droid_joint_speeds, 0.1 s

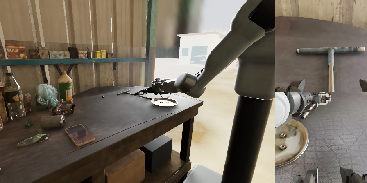R joints 3 -2 -69 134 80 -18 18, 406 -207 134, 62 36 -69, 50 -87 0, 37. L joints 23 -89 23 -52 -43 4 -44, 743 2 31, 94 7 -35, 8 -100 1, 89. Camera -45 863 355, 65 -71 -26, -73 -68 1

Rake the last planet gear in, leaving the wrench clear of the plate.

[0.00, 0.00, 0.00, 0.00, 0.00, 0.00, 0.00, 0.58, 0.00, -0.01, 0.00, 0.01, -0.01, -0.01, 0.00, 0.00]
